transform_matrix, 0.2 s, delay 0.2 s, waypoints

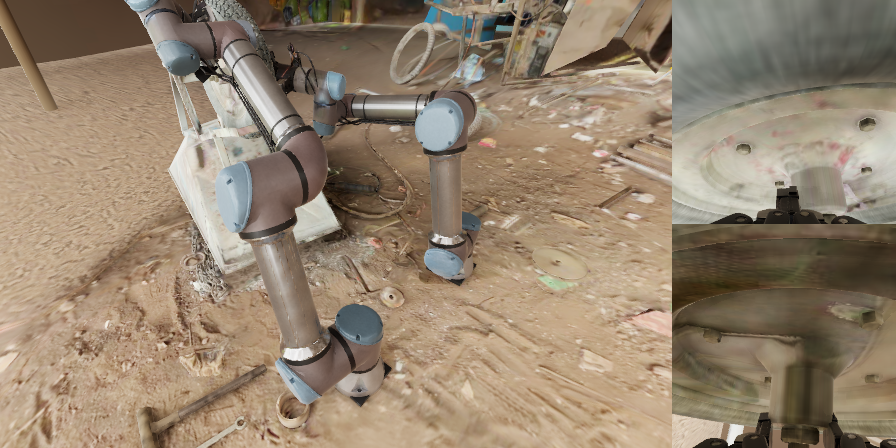R 692 19 652, 93 36 8, -14 14 98, 38. L 696 143 698, 48 -67 -56, -67 13 -73, 1. Camera -299 685 874, 55 -59 -59, -74 -68 -1
right matrix: -0.341 -0.143 0.929 0.692 0.922 0.142 0.360 0.019 -0.183 0.980 0.083 0.652; gripper: 0.038
left matrix: -0.565 -0.668 0.484 0.696 -0.727 0.126 -0.675 0.143 0.390 -0.733 -0.557 0.698; gripper: 0.001

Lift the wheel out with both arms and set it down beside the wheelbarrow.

right matrix: -0.352 -0.151 0.924 0.660 0.917 0.139 0.373 0.018 -0.185 0.979 0.090 0.680; gripper: 0.000
left matrix: -0.582 -0.604 0.545 0.670 -0.739 0.113 -0.664 0.139 0.340 -0.789 -0.512 0.728; gripper: 0.000
